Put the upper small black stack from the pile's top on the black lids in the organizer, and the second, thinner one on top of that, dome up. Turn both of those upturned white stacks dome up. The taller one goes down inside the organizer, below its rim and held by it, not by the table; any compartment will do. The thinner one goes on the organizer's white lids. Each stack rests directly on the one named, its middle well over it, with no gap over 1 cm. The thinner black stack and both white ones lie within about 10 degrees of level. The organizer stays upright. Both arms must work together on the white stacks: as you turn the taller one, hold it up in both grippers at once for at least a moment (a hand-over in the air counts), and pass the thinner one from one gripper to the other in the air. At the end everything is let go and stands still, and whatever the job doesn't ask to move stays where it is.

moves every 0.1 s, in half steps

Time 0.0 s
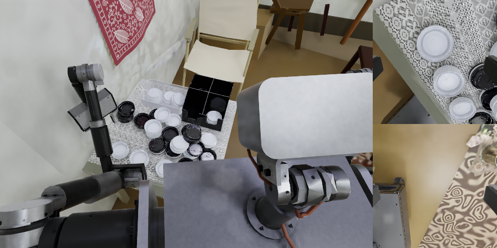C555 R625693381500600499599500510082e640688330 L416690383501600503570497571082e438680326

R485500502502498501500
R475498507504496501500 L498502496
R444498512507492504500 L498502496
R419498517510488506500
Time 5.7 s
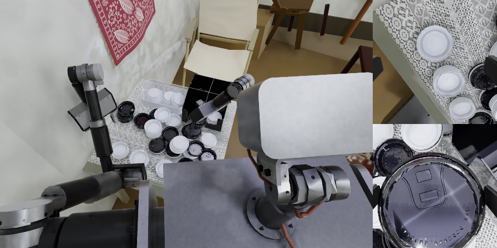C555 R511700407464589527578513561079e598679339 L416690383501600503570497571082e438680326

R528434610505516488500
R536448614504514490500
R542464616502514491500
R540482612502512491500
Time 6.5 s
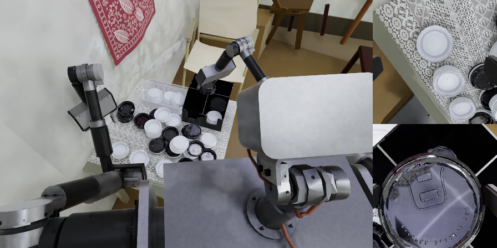C555 R522692448479592534588503548079e594655361 L416690383501600503570497571082e438680326

R492510525e476482500
R492506509
hold
hold
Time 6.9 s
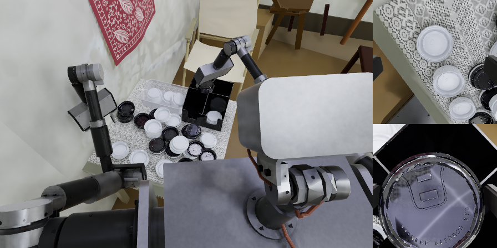C555 R521693451479592534588503548079e591652361 L416690383501600503570497571082e438680326

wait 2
R498500506
R497500513
R492498525502500501500
R485496535
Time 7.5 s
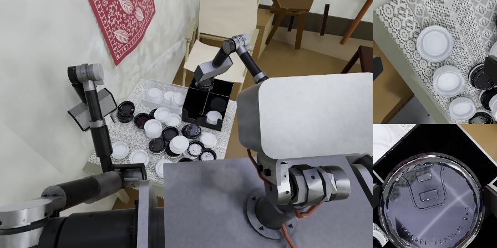C555 R520693454479591534588502548079e590649362 L416690383501600503570497571082e438680326

R483496538503500500500
R485498538
R490508523
R486520504
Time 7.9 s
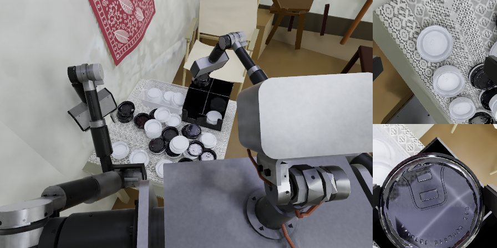C555 R516693462478591536587502549079e582642362 L416690383501600503570497571082e438680326

R500530497
R502538483e516540490
R505540488e519536493
R507538498
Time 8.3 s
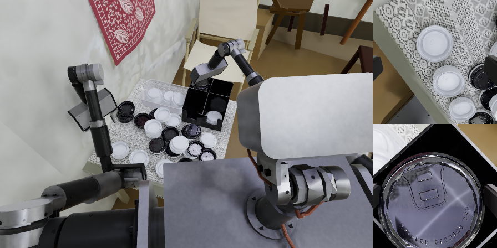C555 R516700460478591536587502549079e582645360 L416690383501600503570497571082e438680326

R499534502
R498532506
R498526506
R496520505
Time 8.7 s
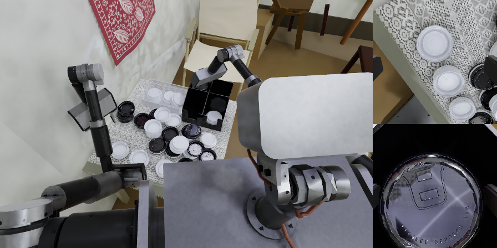C555 R517708461479591535588502548079e582645360 L416690383501600503570497571082e438680326

R497510503502500501514
R500502500
hold
hold
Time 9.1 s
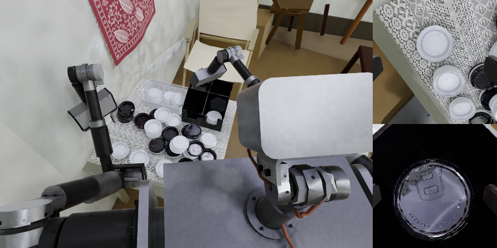C555 R516708461478590536587502548081e582646360 L416690383501600503570497571082e438680326

hold
hold
R501490498
R504480495
R505460491
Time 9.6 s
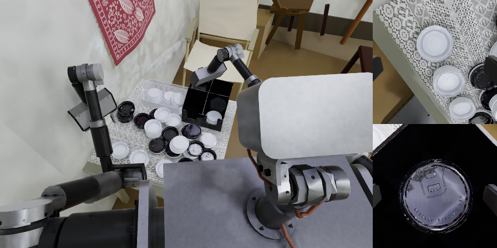C555 R516706461477590536587502549081e582646359 L416690383501600503570497571082e438680326

R505442488
R498440469
R487440451
R472460425
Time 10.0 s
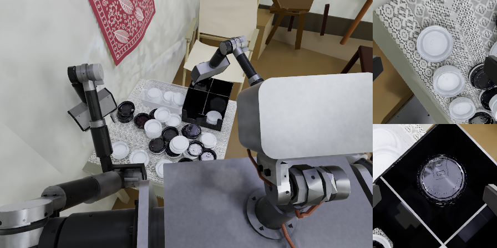C555 R516692452478591536588502548081e583652356 L416690383501600503570497571082e438680326

R464478405501502498500
R462506395
R462520389502502501500
R466542387
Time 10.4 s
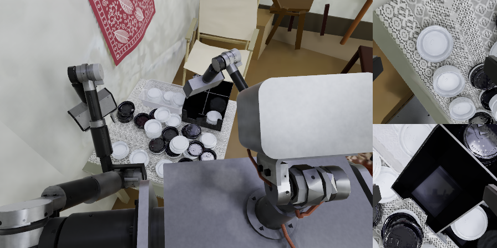C555 R508693430479590538589501546081e580664344 L416690383501600503570497571082e438680326

R469554390500502500500e515562449
R478558404e527552463
R485560423
R497554446
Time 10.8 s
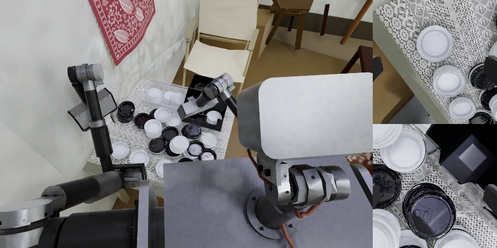C555 R503705411479590538589501546081e583675335 L416690383501600503570497571082e438680326

R502550459
R506538476e533518502
R506528484e535508518
R510514498
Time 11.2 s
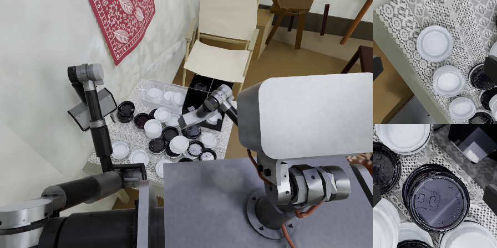C555 R504712406480590537589501546081e588679333 L416690383501600503570497571082e438680326

R504504501
hold
hold
R503508500
R504516501
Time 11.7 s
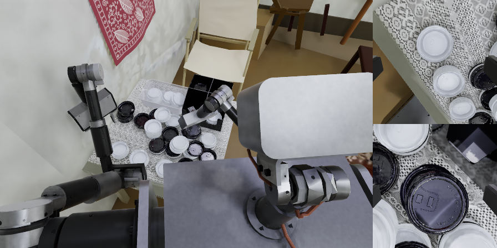C555 R504712406479590538589501546081e589680333 L416690383501600503570497571082e438680326

R507530501
R511544499501498498500e529510507
R510548495e532510506
R511546496
